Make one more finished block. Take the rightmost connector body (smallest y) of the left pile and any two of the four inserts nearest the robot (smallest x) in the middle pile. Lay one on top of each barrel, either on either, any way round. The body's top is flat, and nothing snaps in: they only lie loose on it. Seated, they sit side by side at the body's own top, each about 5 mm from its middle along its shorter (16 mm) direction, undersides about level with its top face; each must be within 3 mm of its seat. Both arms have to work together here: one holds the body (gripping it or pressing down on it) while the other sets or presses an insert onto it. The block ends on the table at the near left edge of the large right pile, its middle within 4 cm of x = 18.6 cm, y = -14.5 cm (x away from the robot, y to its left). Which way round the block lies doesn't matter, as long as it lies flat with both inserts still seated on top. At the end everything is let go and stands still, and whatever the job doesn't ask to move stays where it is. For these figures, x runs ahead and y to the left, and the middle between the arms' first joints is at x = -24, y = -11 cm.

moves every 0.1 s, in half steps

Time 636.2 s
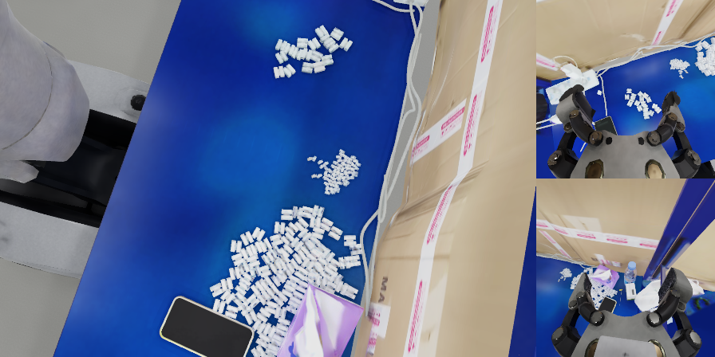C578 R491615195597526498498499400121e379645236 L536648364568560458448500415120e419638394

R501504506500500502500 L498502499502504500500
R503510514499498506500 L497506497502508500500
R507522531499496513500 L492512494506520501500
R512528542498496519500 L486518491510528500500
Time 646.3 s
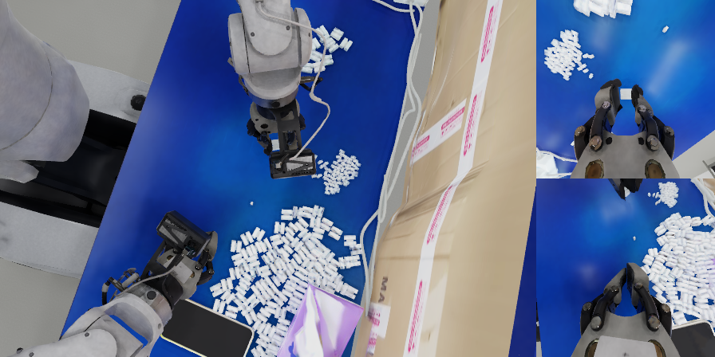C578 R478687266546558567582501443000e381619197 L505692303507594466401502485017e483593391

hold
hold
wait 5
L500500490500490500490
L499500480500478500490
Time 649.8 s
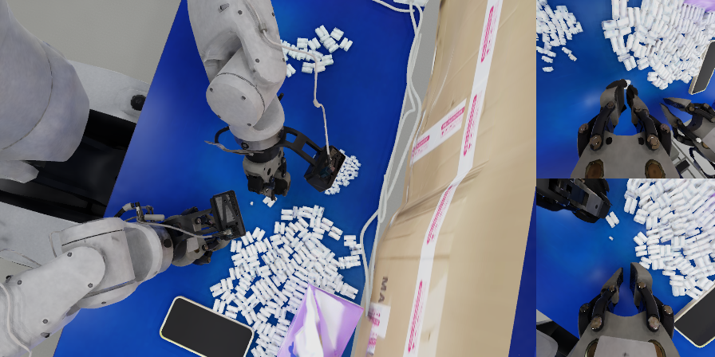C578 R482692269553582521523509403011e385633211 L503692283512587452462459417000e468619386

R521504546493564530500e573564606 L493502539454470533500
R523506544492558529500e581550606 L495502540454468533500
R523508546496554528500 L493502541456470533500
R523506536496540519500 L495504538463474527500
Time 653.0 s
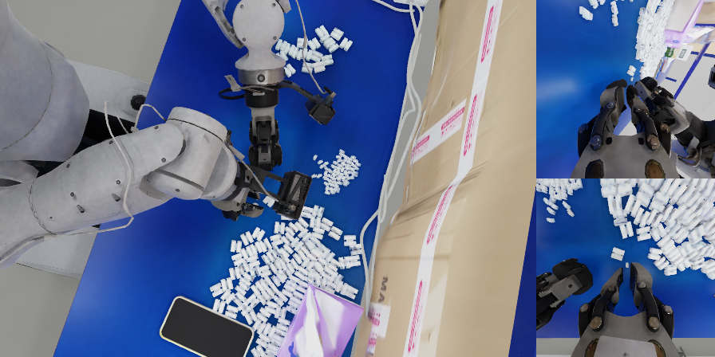C578 R495694279532594490468501405011e401645261 L501691293507559419505419442000e448627402

hold
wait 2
R502506500
R502512500500498500500
R500516500
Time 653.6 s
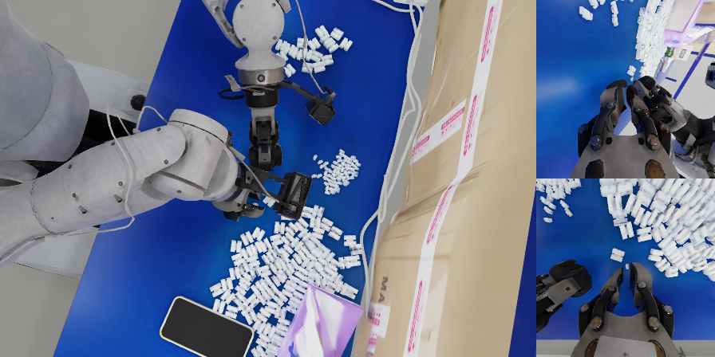C578 R495695279532594490469501405011e401645262 L501691293507559419505419442000e448627402

R500516500
R500512498e491500514
R500508498e492500516
R499504502
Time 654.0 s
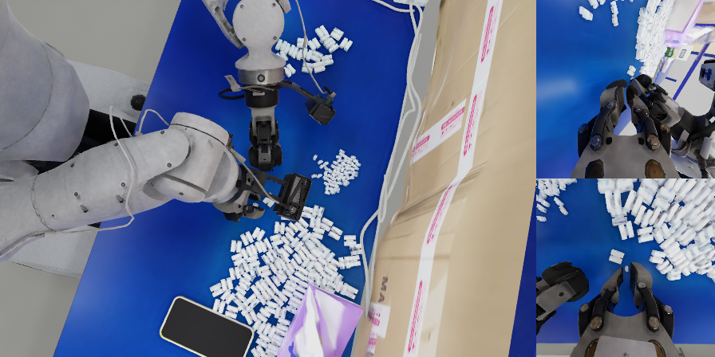C578 R495697279532594490469501405011e400645264 L501691293507559419505419442000e448627402

R500504500
hold
hold
hold
hold
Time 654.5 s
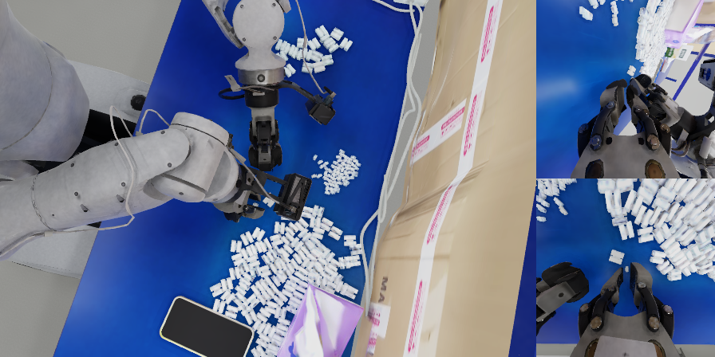C578 R495697279533594490469501405011e400645264 L501691293507559419505419442000e448627402

R498502500500498500489
R498502500500498500489
hold
hold
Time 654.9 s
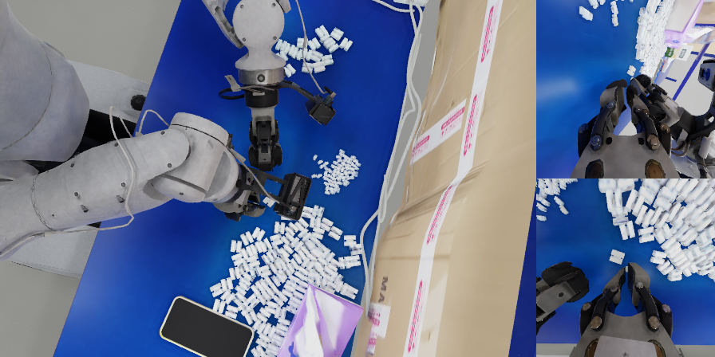C578 R495697279533594491470501405003e400645264 L501691293507559419505419442000e448627402

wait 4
R500488500
R500476500
R504468501
R506468501
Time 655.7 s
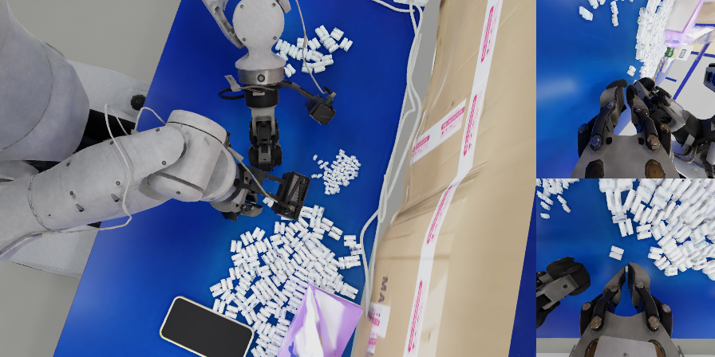C578 R494694279532594491470501405003e400645264 L501691293507559419505419442000e448627402

R508478500
R508488500e502498510
R506492501e500498510
R502494501
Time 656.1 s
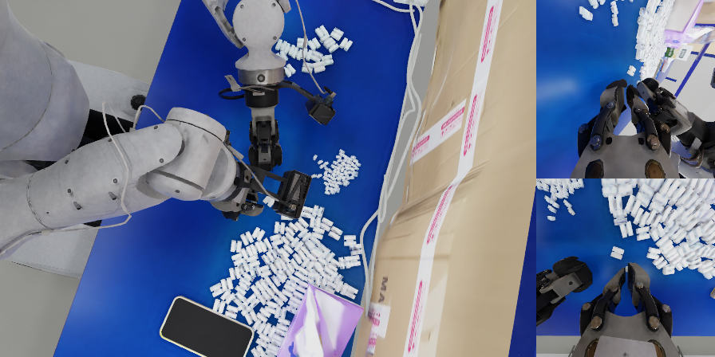C578 R495693279532594490470500405003e400645264 L501691293507559419505419442000e448627402

R504494501
R504494501
R504494501
R504496501
R504496501
R504494501
R504494501
R504496501
R504496501
R504494501
R504494501
R504496501
R504496501
R504494501
R504494501
R504496501
R504496501
R504494501
R504494501
R504496501
R504496501
R506494501502492500498
R508494500502486500498
R513492493502468500498
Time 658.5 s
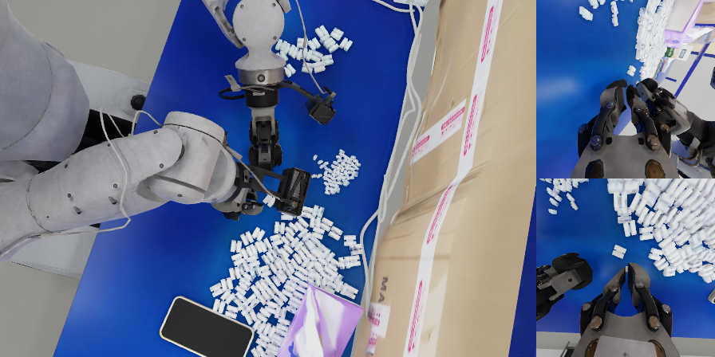C578 R495693280532595495480501402003e400645262 L501691293507559419505419442000e449627402

R515492494502452501498
R520490489502442500498 L499502496
R522488491502434501498e529496456 L499502494
R521490487502432501498e538490452 L496504484
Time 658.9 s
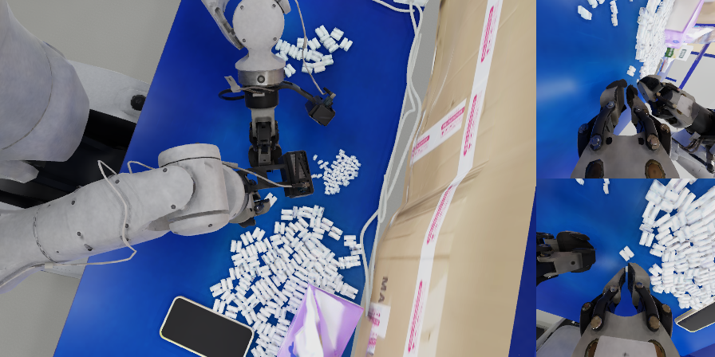C578 R496693280529595510521504402003e403645255 L501692293507559419505419442000e449627402

R521490487503432503498 L495506481
R521492485501430504498 L494506477
R524490488502430501498 L497506478
R521490487500434502498 L495506479
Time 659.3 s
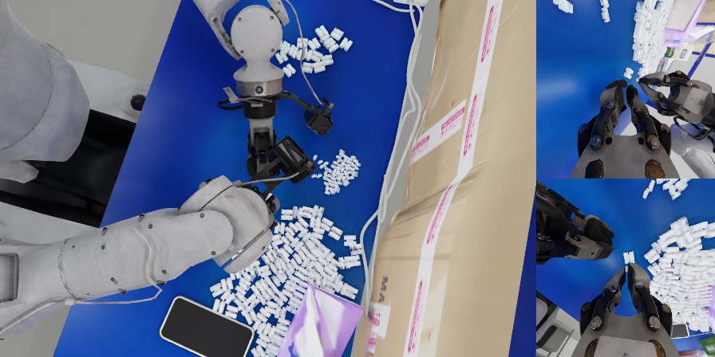C578 R499692280514595527572509431003e414640243 L500693288507558419505419442000e449629399

R520492487500438502498e566454441 L495506481
R520492487500448500498 L497504486
R518492490498460500498 L498502490
R513492495500474500498 L499502496
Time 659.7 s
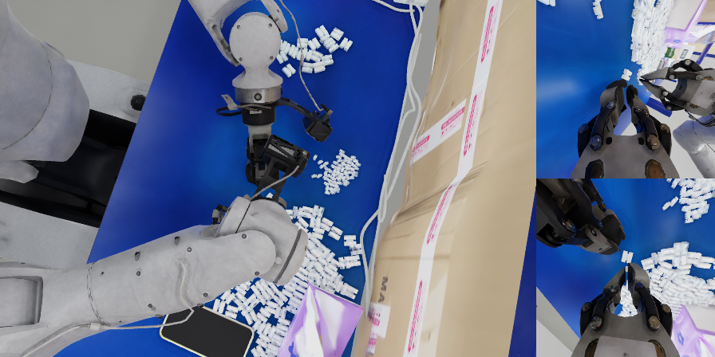C578 R501692278502595531591511460003e424633235 L499693286507558419505419442000e449629397

R512492497500484500498e530468472
R508494500500492500498e522476472
R508496492
R504494501
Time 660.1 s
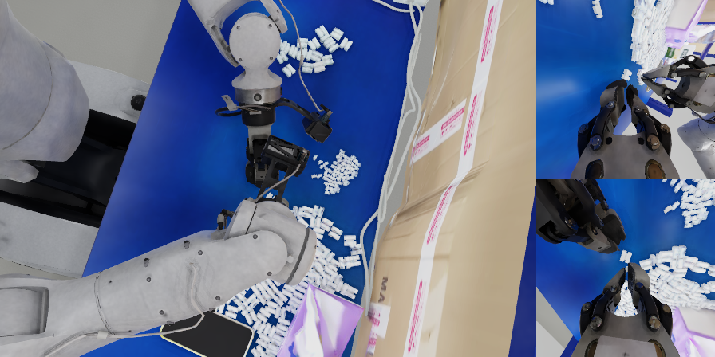C578 R501692278500595531593512465003e427630232 L499693286507559419505419442000e449629397

R504494501
R504494501
R505494503
R505494503
R505494503
R505494503
R505494503
R505496503
R502496501
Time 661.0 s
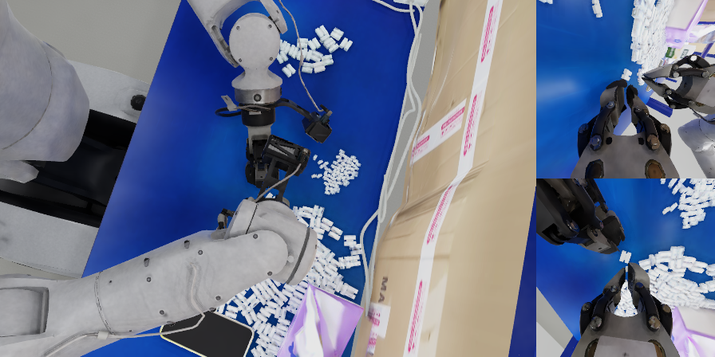C578 R501691278500595531593511465003e427630232 L499693286507559419505419442000e449630397

hold
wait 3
L505502495
L508506490
R502500500 L511506485
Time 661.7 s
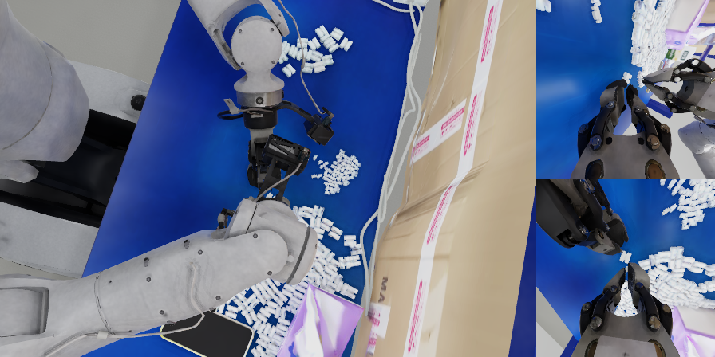C578 R502691278500595531593511465003e427630231 L500694285507559419505419441000e450630395

R500502500e512478472 L512506483
R500504502e515474468 L509504487
R502508491 L503504495
R502508500 L500506498
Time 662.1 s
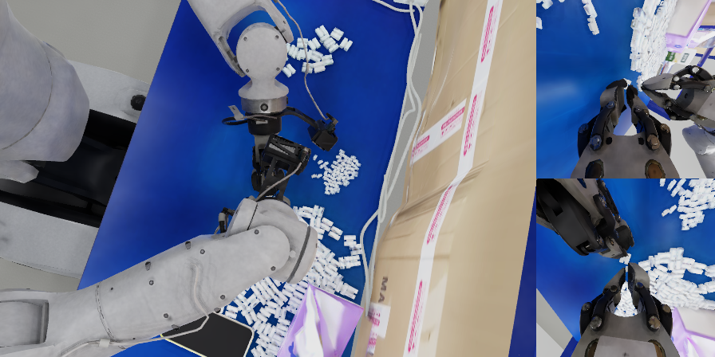C578 R502692278500595531593511465003e429626228 L502695283507559419505419441000e451630393

R500510502 L500506498
R499508504e514478480 L500504500
R499508504e517472475 L500504500
R502508491 L498506500
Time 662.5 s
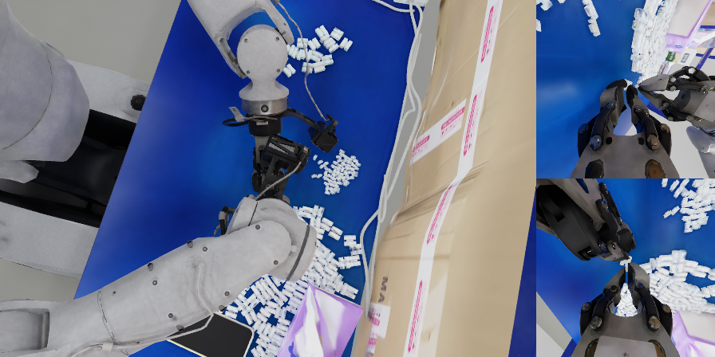C578 R502693279500595531593511465003e431624225 L502696282507558419505419442000e451630392

R501506498 L498506500
L499506502
Re506490492 L497504503
Re506490492 L497504503
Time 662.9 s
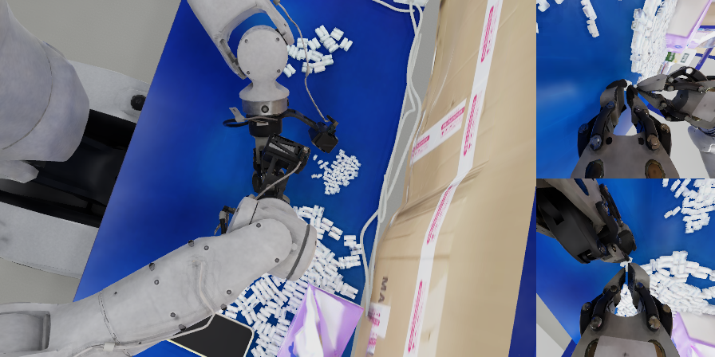C578 R502693279500595531593511465003e432623225 L502696282507558419505419442000e451630392

R501500496 L497504503
L497506503
L497506503
L497504503
L497504503
L497504503
L497504503
L497504503
L497504503
L499504502
R503504503 L499504502
R504506507 L499504502
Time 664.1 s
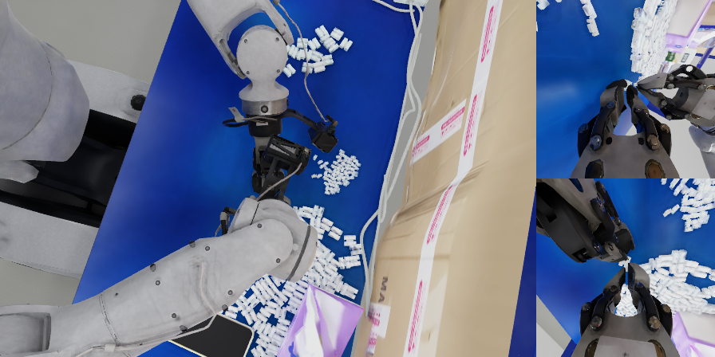C578 R502694279500595531593511465003e432622224 L502696282507558419505419442000e451630392

R504506509 L499504502
R504506507e512486497 L499504502
R501506504e511484493 L499504502
R501506496 L499504502
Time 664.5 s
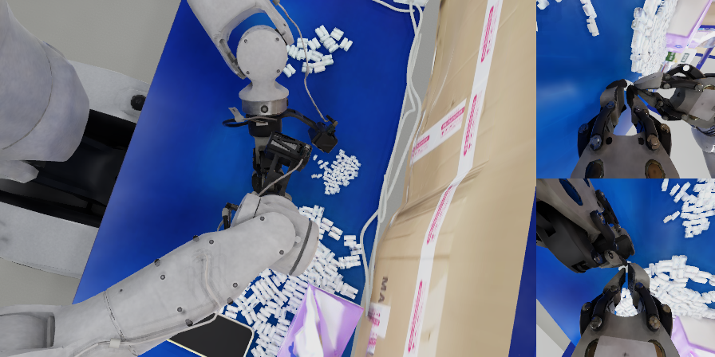C578 R503695280500595532593511465003e434620224 L502696282507558419505419442000e451630392

R499506496 L499504502
L499504502
L499504502
L499504502
L499504502
L499504502
L499504502
L499504502
L499504502
L499504502
R500502502 L499504502
R501502504 L499504502
